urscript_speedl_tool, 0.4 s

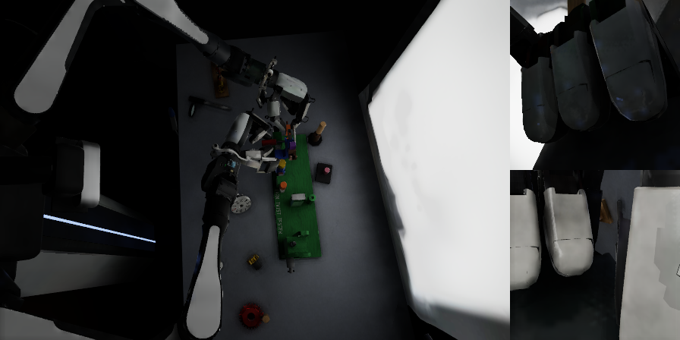R 37 785 324, 48 86 15, 8 13 -99, 15, tips 34 92 67, 35 51 73, 22 72 5, 35 72 -11, 50 70 -24. L 95 776 365, 8 15 -99, 100 2 8, 10, tips 38 -89 69, 36 -52 70, 19 -71 12, 34 -70 -2, 41 -78 -26. Camera 866, 0 96 29, 100 0 0

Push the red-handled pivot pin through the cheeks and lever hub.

speedl(in_tool([0.011, 0.000, 0.010, 0.00, 0.00, 0.00]), a=5) # right
rq_move(255) # right
set_thumb([0.000, 0.000, 0.000]) # right
set_index([0.000, 0.000, 0.000]) # right
set_middle([0.000, 0.000, 0.000]) # right
set_ring([0.000, 0.000, 0.000]) # right
set_little([0.000, 0.000, 0.000]) # right
speedl(in_tool([-0.001, 0.000, 0.000, 0.00, 0.00, 0.00]), a=5) # left
rq_move(255) # left
set_thumb([0.000, 0.000, 0.000]) # left
set_index([0.000, 0.000, 0.000]) # left
set_middle([0.000, 0.000, 0.000]) # left
set_ring([0.000, 0.000, 0.000]) # left
set_little([0.000, 0.000, 0.000]) # left
